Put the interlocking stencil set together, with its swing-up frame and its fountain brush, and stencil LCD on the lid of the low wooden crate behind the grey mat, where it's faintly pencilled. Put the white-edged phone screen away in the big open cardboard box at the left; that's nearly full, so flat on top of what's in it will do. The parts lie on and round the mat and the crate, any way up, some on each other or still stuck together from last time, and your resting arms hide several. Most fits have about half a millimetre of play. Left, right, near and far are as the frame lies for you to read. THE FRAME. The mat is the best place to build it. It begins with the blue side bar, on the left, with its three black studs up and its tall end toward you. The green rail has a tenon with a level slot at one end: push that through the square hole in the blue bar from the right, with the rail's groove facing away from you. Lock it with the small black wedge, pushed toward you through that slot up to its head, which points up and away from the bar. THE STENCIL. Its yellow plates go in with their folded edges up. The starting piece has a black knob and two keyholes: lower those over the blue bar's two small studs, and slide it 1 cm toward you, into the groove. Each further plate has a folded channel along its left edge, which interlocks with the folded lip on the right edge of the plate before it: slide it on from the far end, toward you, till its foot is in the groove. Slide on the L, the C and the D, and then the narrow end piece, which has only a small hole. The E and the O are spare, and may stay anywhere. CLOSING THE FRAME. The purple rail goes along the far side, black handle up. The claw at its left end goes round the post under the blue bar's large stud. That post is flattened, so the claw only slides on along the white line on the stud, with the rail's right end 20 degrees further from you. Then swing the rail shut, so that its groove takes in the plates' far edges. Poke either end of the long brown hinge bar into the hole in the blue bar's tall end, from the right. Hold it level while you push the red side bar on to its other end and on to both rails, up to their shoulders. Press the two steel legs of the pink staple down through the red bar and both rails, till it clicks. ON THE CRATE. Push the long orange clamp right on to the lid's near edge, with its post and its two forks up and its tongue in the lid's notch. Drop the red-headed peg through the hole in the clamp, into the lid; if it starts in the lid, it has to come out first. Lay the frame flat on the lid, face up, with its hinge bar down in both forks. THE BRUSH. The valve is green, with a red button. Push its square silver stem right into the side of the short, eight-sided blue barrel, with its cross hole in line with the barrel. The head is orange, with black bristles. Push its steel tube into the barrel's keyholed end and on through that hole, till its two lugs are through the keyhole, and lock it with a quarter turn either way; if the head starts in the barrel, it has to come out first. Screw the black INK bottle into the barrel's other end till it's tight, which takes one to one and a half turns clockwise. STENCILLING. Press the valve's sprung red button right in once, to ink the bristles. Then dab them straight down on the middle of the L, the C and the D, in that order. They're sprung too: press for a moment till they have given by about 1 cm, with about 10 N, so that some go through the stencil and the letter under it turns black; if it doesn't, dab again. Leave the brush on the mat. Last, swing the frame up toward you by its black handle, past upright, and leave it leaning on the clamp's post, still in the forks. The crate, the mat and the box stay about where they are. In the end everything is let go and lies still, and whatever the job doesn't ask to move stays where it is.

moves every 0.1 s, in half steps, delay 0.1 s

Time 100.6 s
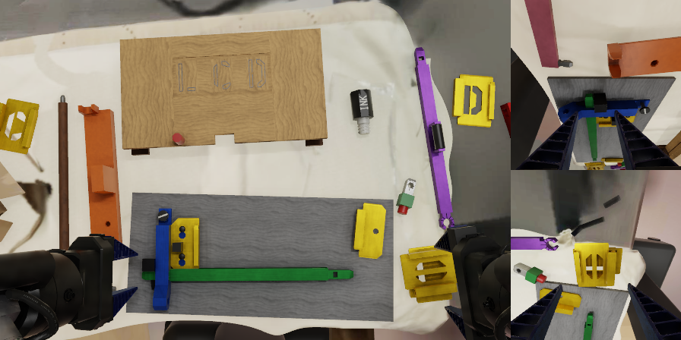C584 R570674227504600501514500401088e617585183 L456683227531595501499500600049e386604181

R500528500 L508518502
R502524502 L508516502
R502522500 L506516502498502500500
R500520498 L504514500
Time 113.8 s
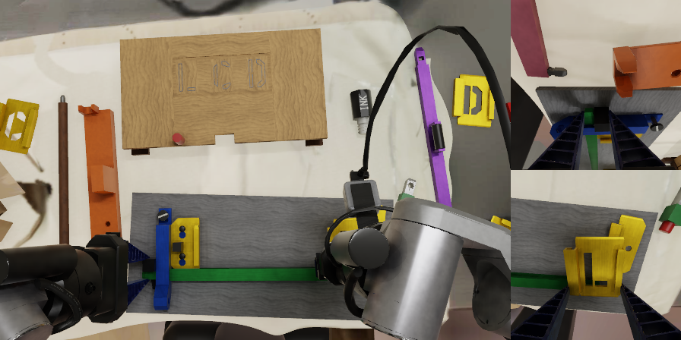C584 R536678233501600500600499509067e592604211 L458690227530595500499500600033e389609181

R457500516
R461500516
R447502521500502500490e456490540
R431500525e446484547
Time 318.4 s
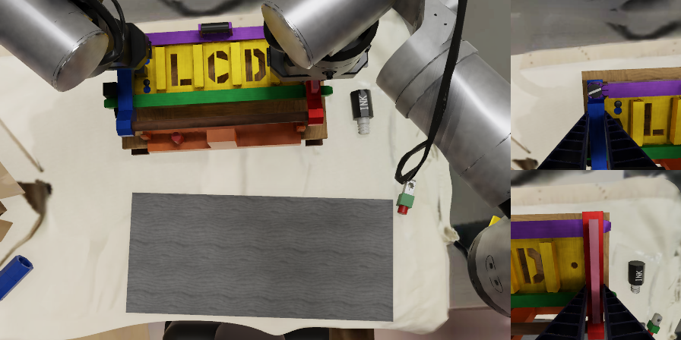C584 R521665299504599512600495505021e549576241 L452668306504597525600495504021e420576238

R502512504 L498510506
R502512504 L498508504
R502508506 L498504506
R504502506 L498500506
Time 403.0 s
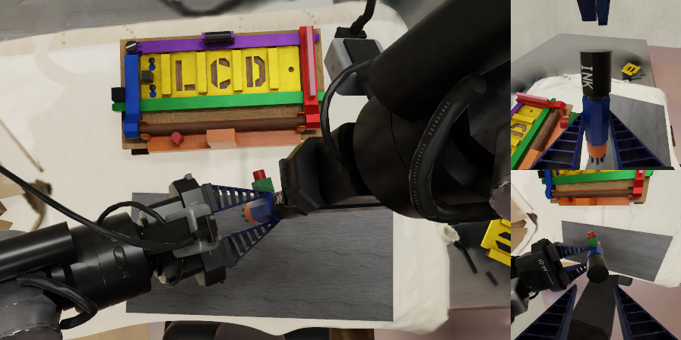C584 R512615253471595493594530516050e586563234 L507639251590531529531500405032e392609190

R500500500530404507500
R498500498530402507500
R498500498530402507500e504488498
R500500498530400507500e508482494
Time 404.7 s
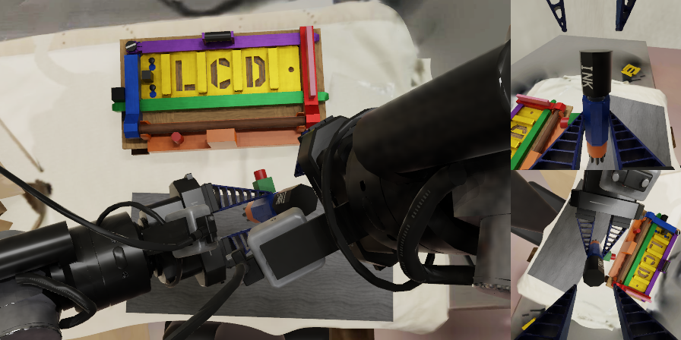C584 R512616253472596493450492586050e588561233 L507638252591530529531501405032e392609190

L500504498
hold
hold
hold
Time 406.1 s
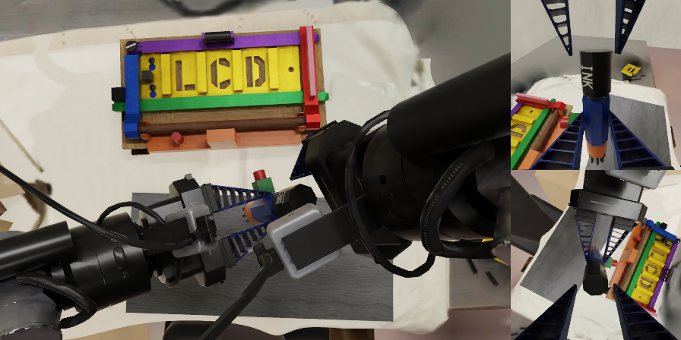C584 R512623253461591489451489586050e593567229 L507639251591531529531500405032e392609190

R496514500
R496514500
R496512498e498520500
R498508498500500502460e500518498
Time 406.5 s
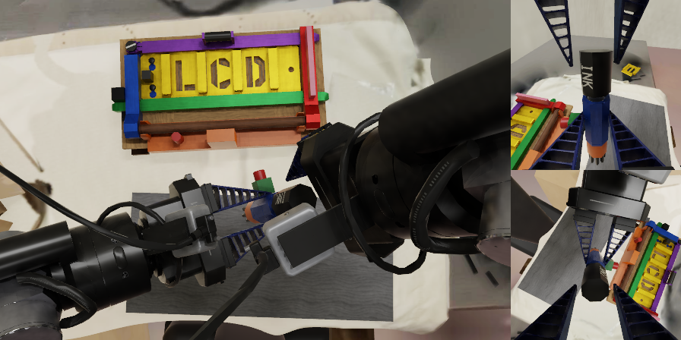C584 R511625253461591489451490586050e593568229 L507639251591531529531500405032e392610190

R498502498500500502460
R500500500500500500465
R500500500500500500469
R500500500500500500469
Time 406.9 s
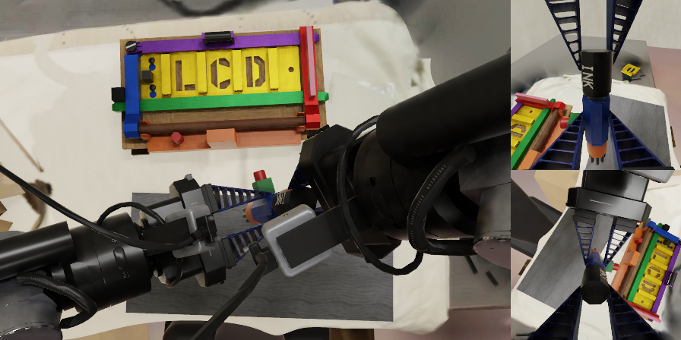C584 R510626253460591488451489587032e592570229 L507639251591531529531500405032e392610190

R500500500500500500469
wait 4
R496498500505500486490
R492500498509500472490
R492504496509498478490
R496504498492534490490
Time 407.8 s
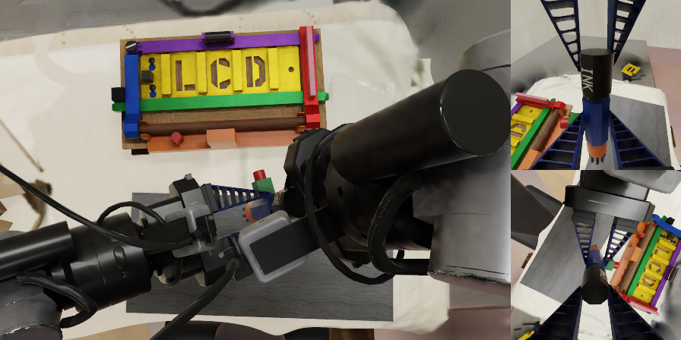C584 R509626253470595492450491586032e587568233 L507639251591531529531500405032e392610190

R500504498480570493490
R502502500476578493490
R502502500476576493490
R502502500476578495490e496482502
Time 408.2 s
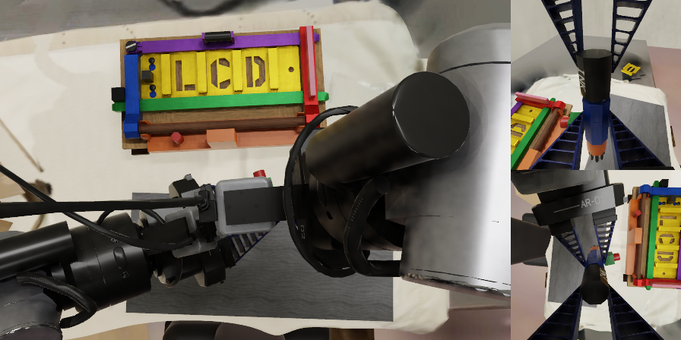C584 R509626252472596494496506600032e584567234 L507639251591531529531500405032e392610190

R502502500476578495490e500482502
R502500500476578493490
R500500500476578493490
R500500500500500500490
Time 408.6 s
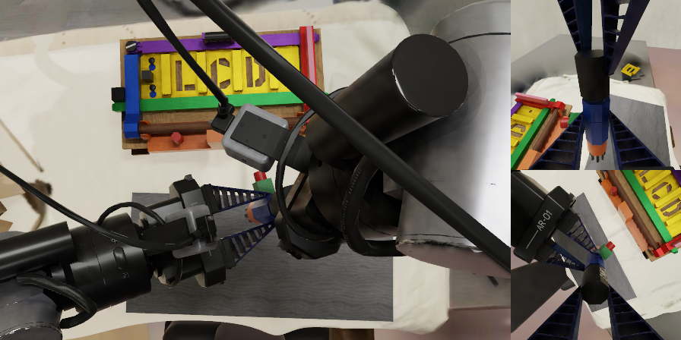C584 R509626252472596493553521582032e584564235 L507639251591530529531500405032e392610190

R500500500500500500490
R500500498494522498490
R500500500496508500490
hold
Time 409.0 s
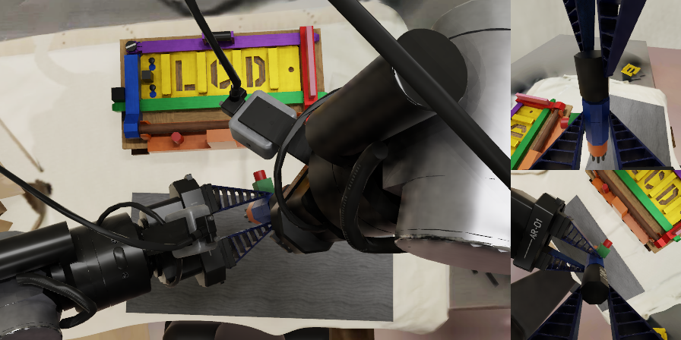C584 R509626252472596494559522578032e584564235 L507639251591530529531500405032e392610190

hold
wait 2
R500500500512462503490
R500500500522424505490
R500500498526414505490
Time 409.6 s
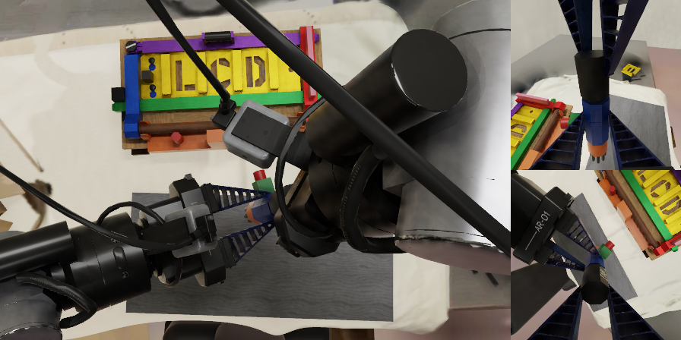C584 R509626252472596493542518589032e584564235 L507639252591530529531500405032e392610190

R500500498526412505490
R500500498514450503490
R500500498502490502490
hold
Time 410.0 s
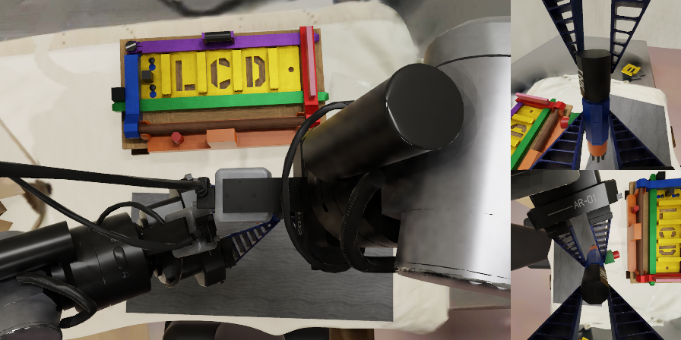C584 R509626252473596493497506600032e584565235 L507639251591531529531500405032e392610190

hold
hold
R500500498500500500516
R500500498500500500516
R500500500500500500513
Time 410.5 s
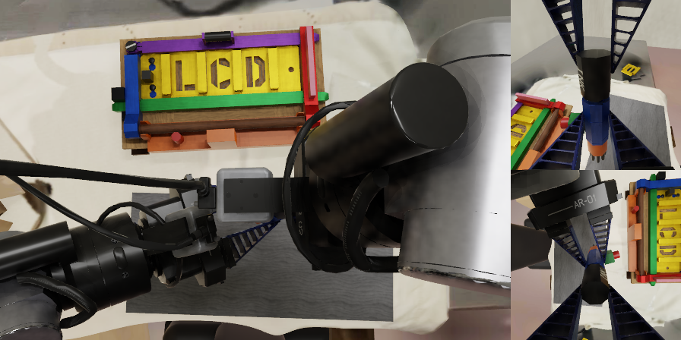C584 R509626252472596493497506600039e585565234 L507639251591531529531500405032e392610190

hold
hold
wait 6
R500500500488542497500
R500500500476586493500
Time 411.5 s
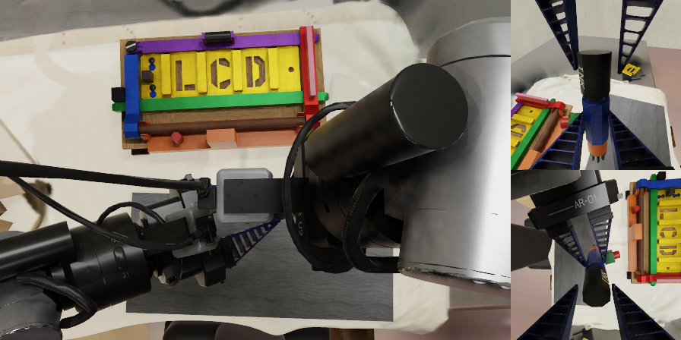C584 R509626252472596493510510599046e584565234 L507639251591531529531500405032e392610190

R498500500472598493500
R498500498472596493500
R500502500470596493500
R500500500470598495500
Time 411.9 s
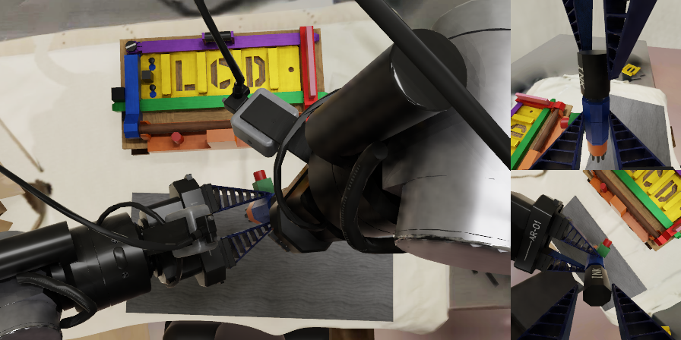C584 R509626252473596494569524568046e584564235 L507639251591531529531500405032e392610190

R500500500472598495500
R502500500472596493500
R502502498484554495500
R500502500496512500500
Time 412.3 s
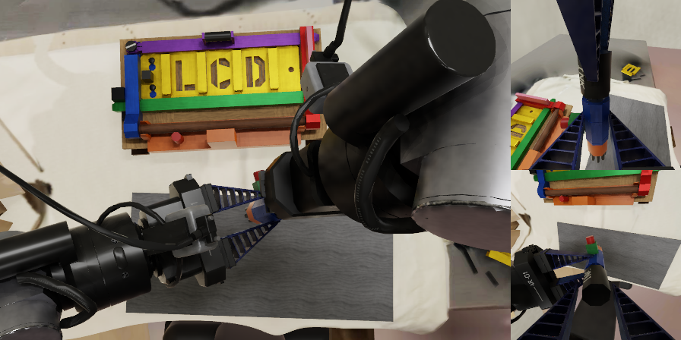C584 R509626252472596494596528504046e586563234 L507639251591531529531500405032e392610190

hold
hold
hold
R500500498500498500460
R500500498500498500460
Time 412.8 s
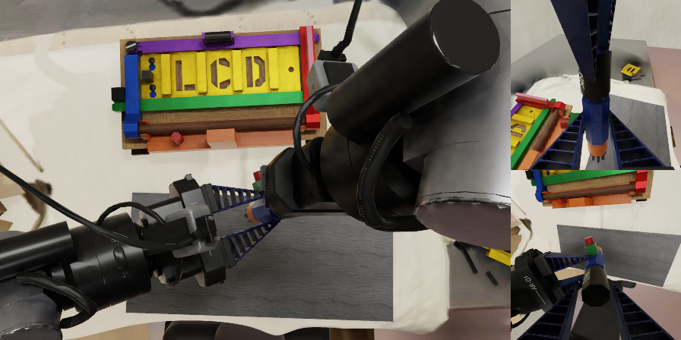C584 R509626252472596494596528501039e586563234 L507639251591531529531500405032e392610190

R500500498500500500468
R500500498500500500469
R500500498500500500469
hold
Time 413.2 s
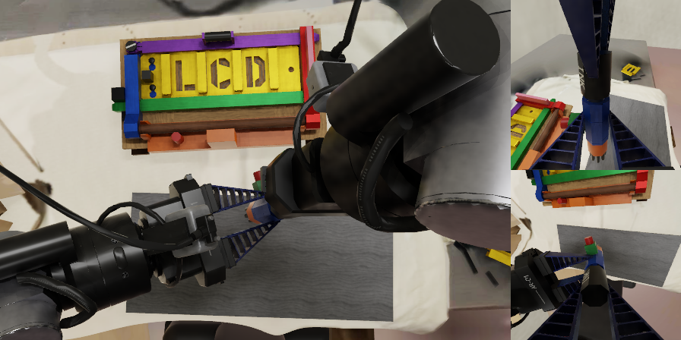C584 R509626252472596494596528502032e586563233 L507639251591531529531500405032e392610190

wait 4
R500500500490536498490
R500504500478572495490
R500504500476580495490
R500502500476580493490
R500502500476580493490
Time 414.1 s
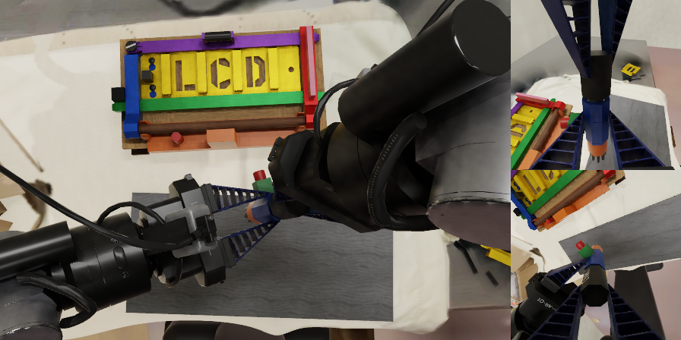C584 R509626252472596494584521451032e588562232 L507639251591531529531500405032e392610190

R500502500476580495490
R502500500478580495490
R500504500478580495490
R500504500478580493490
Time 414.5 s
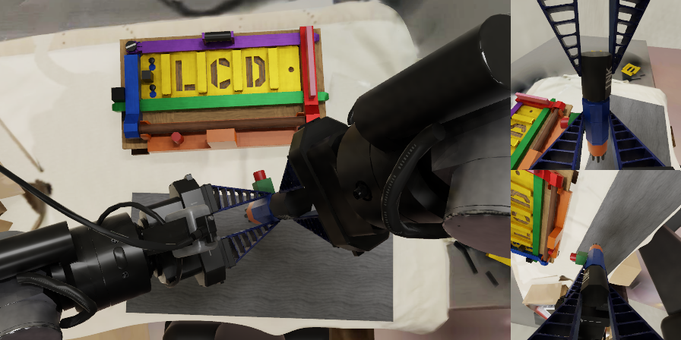C584 R509626252472596494532503405032e591560231 L507639251591531529531500405032e392610190

R500502500476580493490
R502500500476578495490
R502500500478580495490
R502500500478580493490
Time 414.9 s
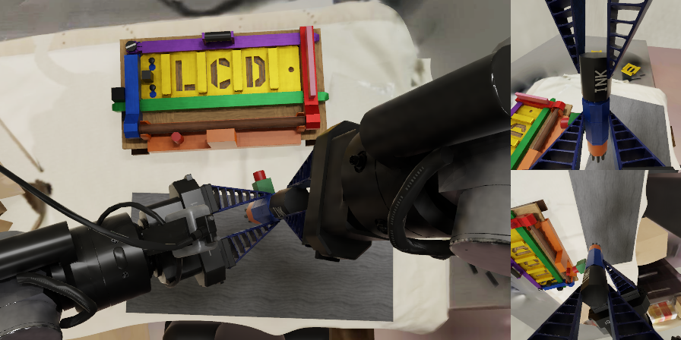C584 R509626252472596493478487403032e592558229 L507639251591531529531500405032e392610190

R500502500478578493490
R500502500478580493490
R502500500478580495490
R502500500476578495490
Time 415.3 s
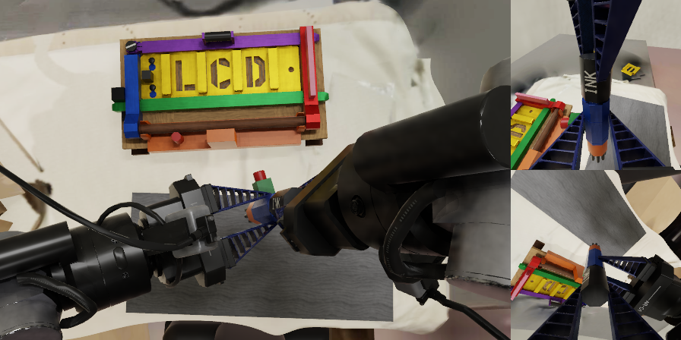C584 R509627252472596494425474439032e592555229 L507639251591531529531500405032e392610190

R502500500476580493490
R500500500488544495490
R500500500498506498490
R500504500
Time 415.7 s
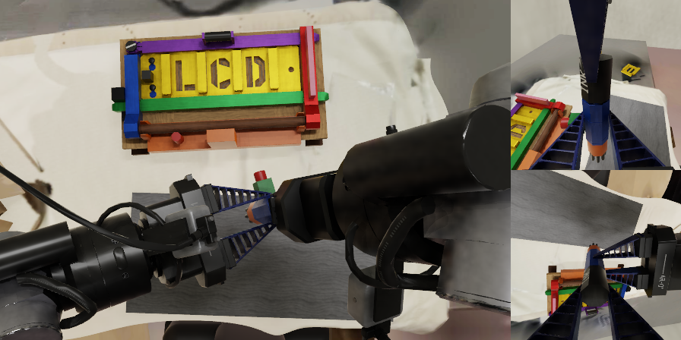C584 R509627252472596494407471479032e591553229 L507639251591530529531500405032e392610190

R500504500
R500500500
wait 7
R500500500500500500516
R500500500500500500516
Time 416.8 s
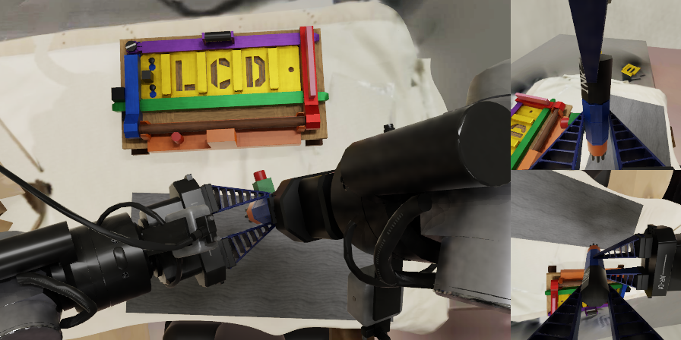C584 R509627252473596493407472478033e591554230 L507639251591531529531500405032e392610190

R500500500500500500513
hold
hold
hold
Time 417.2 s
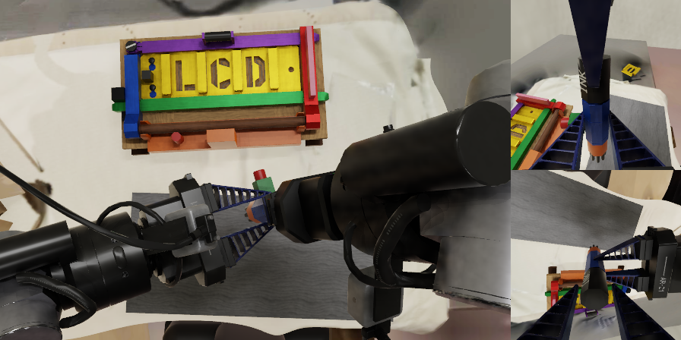C584 R509627252473596493407472478047e591554230 L507639252591530529531500405032e392610190

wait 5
R500500500514458505500
R500500500526414507500
R502502500528404507500
R500500500526404507500
R500500500526406505500
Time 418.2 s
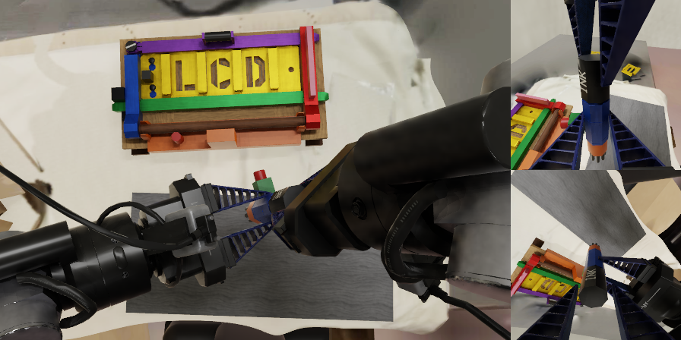C584 R509627252472596494439477424047e592556229 L507639251591530529531500405032e392610190

R500500500528406507500
R500502500528404507500
R500502500526404505500
R500500500526404505500
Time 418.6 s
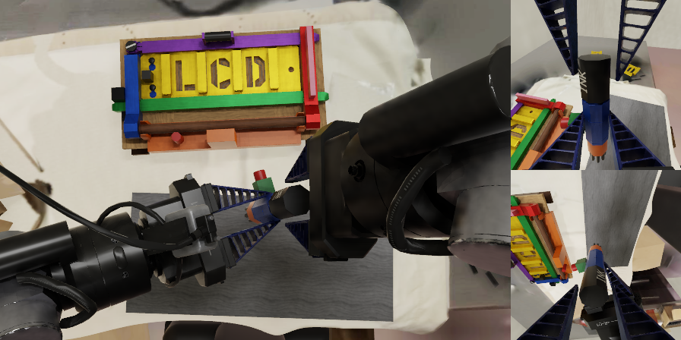C584 R509627252472596494509496401047e592559230 L507639251591530529531500405032e392610190

R500500500526404507500
R500500498528404507500
R498500500528404507500
R500502500528404507500
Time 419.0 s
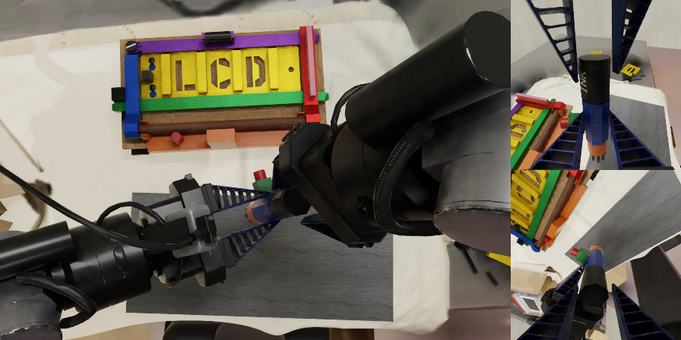C584 R509627252472596494574517435047e589562232 L507639251591530529531500405032e392610190

R500502500526404505500
R500500500526404505500
R498498500528404507500
R500500500528404507500
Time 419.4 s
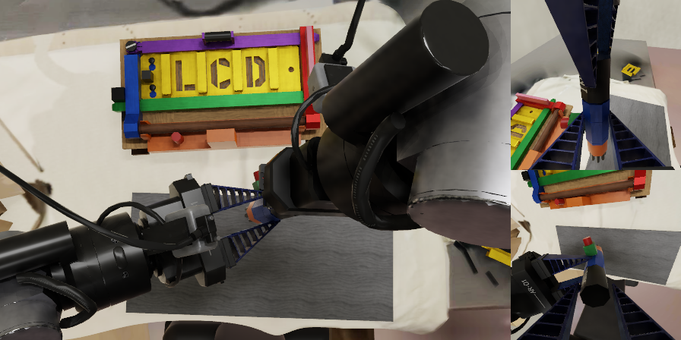C584 R509627252472596494594529517047e585563234 L507639251591530529531500405032e392610190

R500500498528402507500
R500500498528402505500
R500500498528402505500
R498500496516446505500
